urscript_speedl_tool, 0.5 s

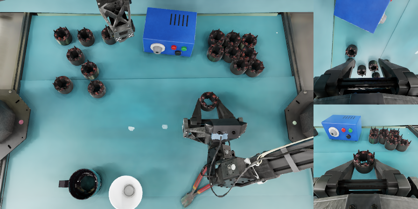R 143 621 185, -1 28 96, 100 0 1, 44. L -98 543 369, 2 100 1, 33 1 -95, 63. Camera 677, 0 96 28, 100 0 0

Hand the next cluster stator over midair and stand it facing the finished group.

speedl(in_tool([-0.021, 0.035, 0.012, -0.16, -0.02, 0.06]), a=5) # right
rq_move(173) # right
speedl(in_tool([-0.035, -0.092, 0.033, 0.00, 0.00, -0.01]), a=5) # left
rq_move(0) # left
